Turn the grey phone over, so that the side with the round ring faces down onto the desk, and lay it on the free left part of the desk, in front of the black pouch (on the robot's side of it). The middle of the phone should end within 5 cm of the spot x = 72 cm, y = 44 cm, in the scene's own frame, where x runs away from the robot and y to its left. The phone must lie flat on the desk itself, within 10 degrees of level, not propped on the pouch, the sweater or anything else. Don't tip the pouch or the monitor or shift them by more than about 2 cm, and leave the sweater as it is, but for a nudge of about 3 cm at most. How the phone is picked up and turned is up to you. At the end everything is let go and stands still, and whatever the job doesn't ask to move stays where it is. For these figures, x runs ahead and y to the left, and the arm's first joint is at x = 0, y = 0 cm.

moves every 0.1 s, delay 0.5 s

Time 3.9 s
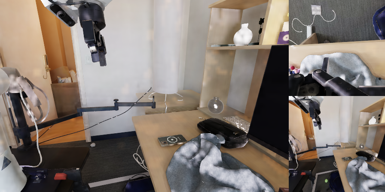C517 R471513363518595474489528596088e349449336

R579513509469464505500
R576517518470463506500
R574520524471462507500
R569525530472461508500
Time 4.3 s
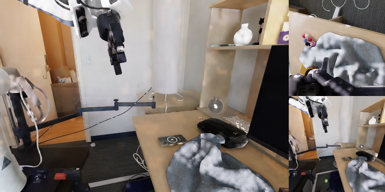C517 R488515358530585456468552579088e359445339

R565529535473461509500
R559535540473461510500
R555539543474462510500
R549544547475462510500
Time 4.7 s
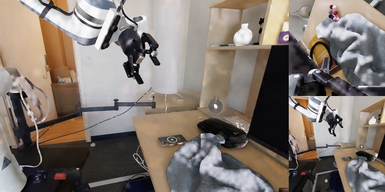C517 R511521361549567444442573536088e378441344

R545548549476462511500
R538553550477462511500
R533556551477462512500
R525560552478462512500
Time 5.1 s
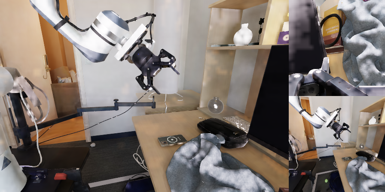C517 R527531371566555449431571488088e396441346

R519563553478462511500
R512565552479462511500
R506568551479462511500
R500568546480463511500
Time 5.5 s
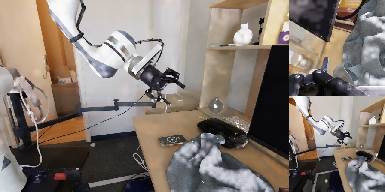C517 R537547385578551464438556445088e413444346

R496567542481464510500
R493562537483467509500
R491557533484470508500
R490550528486473507500
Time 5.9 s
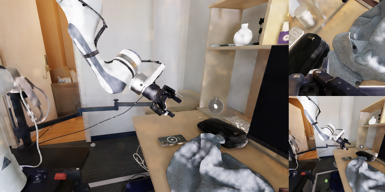C517 R539566399583554484461534415088e428451346

R490544525488475506500
R491537521490479505500
R491532517492481505500
R493525514493485504500
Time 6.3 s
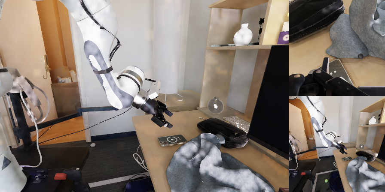C517 R536584409580560499486517402088e438458347

R495519511494487503500
R499511509496491502500
R501505507498494501500
R503501505499496500500
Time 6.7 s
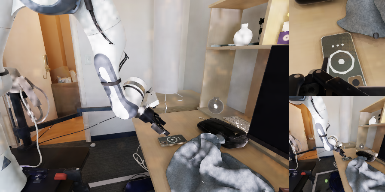C517 R530599415574566511511504401088e446465348

R503499504499497500500
R503499504
R503499503
R503499503
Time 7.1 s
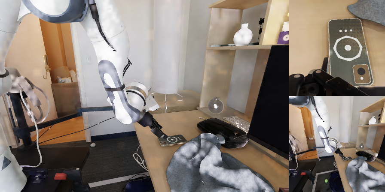C517 R528604417572568514519500402088e448468349

R502499502
hold
hold
hold
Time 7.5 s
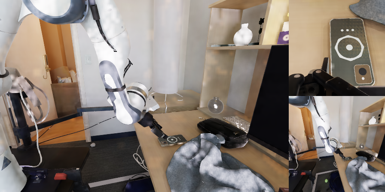C517 R528604417571568515520500402088e448468349

hold
R500508500501500499500
R501516501501499498500
R502524502501500497500
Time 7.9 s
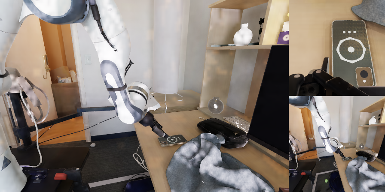C517 R529603418571568516522500402088e448469350

R504528503502501496500
R505525504503502495500
R505520505503502496500
R505514504503503496500
R505509503503503497500
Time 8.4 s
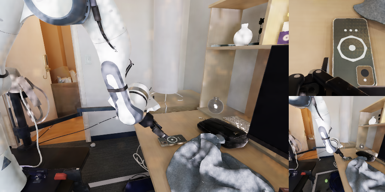C517 R529606418571568517525498403088e450470350

R505507502503503497500
R504506502503503497500
R504504501503503497500
R504504501503503498500
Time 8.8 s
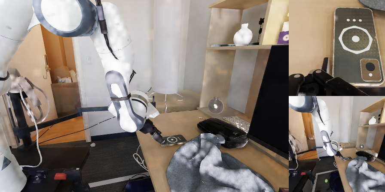C517 R529614418572567518526498403088e453475351

R504501501503503498500
R504500501503503498500
R503498502503503498500
R502498502503503498500
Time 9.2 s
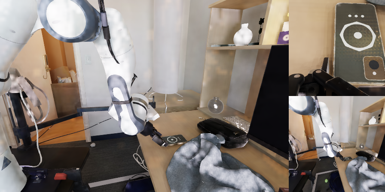C517 R529616419573566518526498403088e455477351

R502498502502503498500
R502498502502503498500
R502498501502503498500
R501499500502502498500
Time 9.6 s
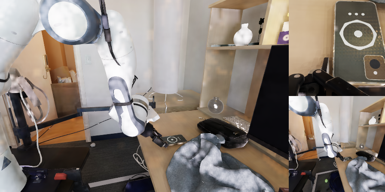C517 R529617419573566518526498403088e455478351

hold
hold
R498500498
R498499499
R498499499
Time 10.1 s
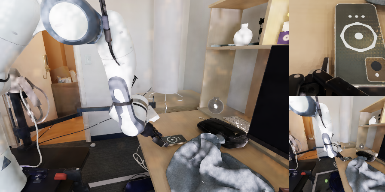C517 R530617419574565518524500403088e455478352

R499499499
hold
R500498499
R500498499
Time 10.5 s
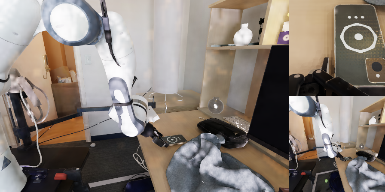C517 R530617419575564518523500403088e455479352

R500498499
R500498499
R500498499
R500498499
R500498499
R500498499
R500498499
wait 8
R500500500
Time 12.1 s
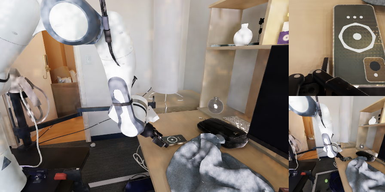C517 R530617419575564518523500403088e455478351

R500499501
R500499501500500501460
R500499500499500501460
R500500500499500501460
R499500500499500501460
R499500500499500501460
R500500500499500501460
R500500500499500501460
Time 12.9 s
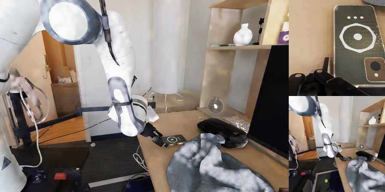C517 R530616419575564518524500403076e455478351

hold
hold
hold
hold
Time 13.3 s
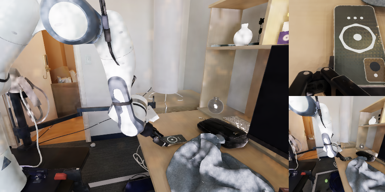C517 R530616419575564518524500403074e455478351

R501491501500498500490
R502481502500497500490
R505468505507502501490
R509457506514507501490
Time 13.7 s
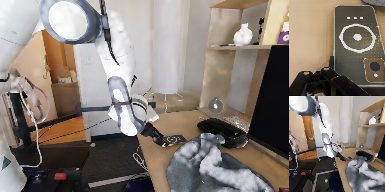C517 R530616419574564518523500403074e455478351

R512454509526516503490
R512455510535523505490
R511462511540528508490
R511468511542530509490
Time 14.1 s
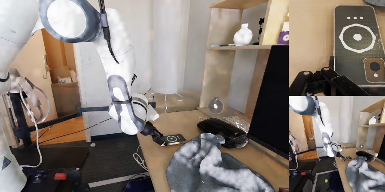C517 R529614420573566519525501403074e454476350

R513473512544531510490
R514476514545532511490
R517480515545532511490
R519483517545532512490
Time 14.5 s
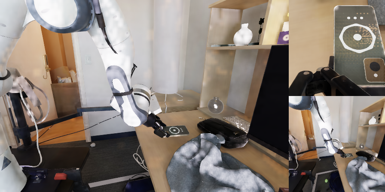C517 R533602423574563523510524403074e452472347

R524486519546532512490
R527487520546532512490
R531489520547532512490
R532491521547532513490
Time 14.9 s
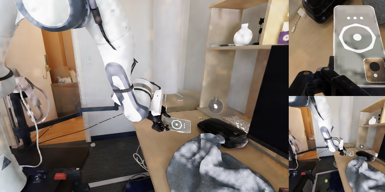C517 R535592428574561528475564427074e452471340

R535492522547532513490
R536493523547532514490
R539495524547531514490
R540496524547531514490
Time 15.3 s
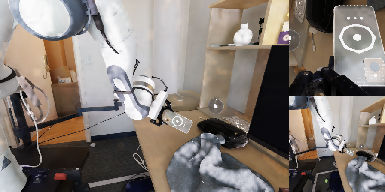C517 R539587433574559532449581471074e455476334

R544499525546530515490
R546501526546529515490
R549505527544528514490
R551509528542526514490
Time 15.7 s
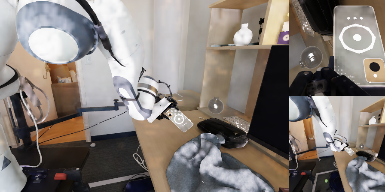C517 R544584440574557536434572523074e460485330

R550514526536523513490
R548517526531519511490e509558530
R541518522524515508490e506543533
R536515519518511505490
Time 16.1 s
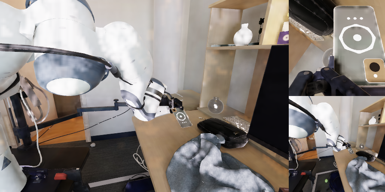C517 R551583447574554540435546560074e465497328

R528510512511508502490
R522506505507506500490
R517505500504505499490
R514504497503504499490
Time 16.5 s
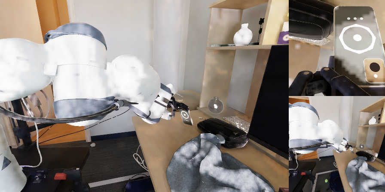C517 R562585456574551543446509583074e468513331

R513504496503503499490
R512505496502503499490
R510505497502503499490
R506505499
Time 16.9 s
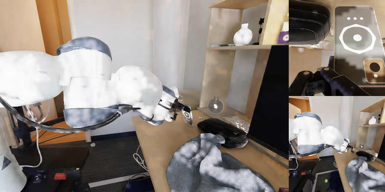C517 R566587460574550544449501586074e469518336

R503504500
R501502501
hold
R500498499
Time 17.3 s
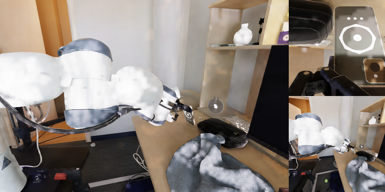C517 R568587459576549543450500587074e469519337

R500498498
R500498498
R499498498
R499499498
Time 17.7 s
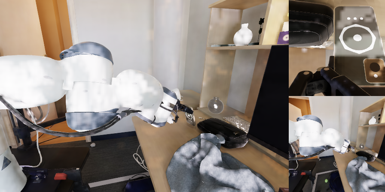C517 R569588459576549543451499587074e469521338

R499499498
R499499498
R499498498
R499498498
R499498498
R499499498
R499499498
R499499499
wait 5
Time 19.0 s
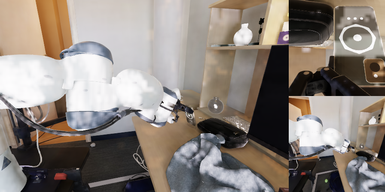C517 R569588459576549543451500587074e469520338

hold
hold
hold
R498505498
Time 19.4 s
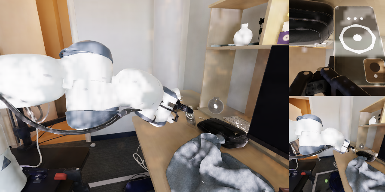C517 R569588459576549543451500587074e469520338

R495509497
R490512494499500501490
R486513492e500487497
R482513489498500502490e499482494
R479511487498500502490
R474517485497500503490
R471522483497500504490
R468529483497500505490
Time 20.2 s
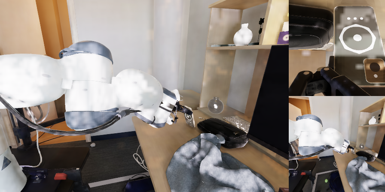C517 R566591458575550543451499587074e469519337

R467534483496500506490e499492489
R469539485496500506490e499496493
R471541487496501507490
R476541490497501506490
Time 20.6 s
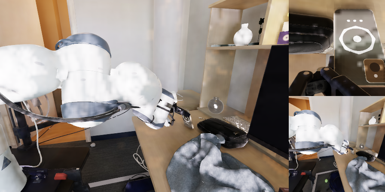C517 R562592455575551542451500587074e469515334

R479539494497501506490
R483536496497500505490
R486533499498500505490
R489530502498500505490
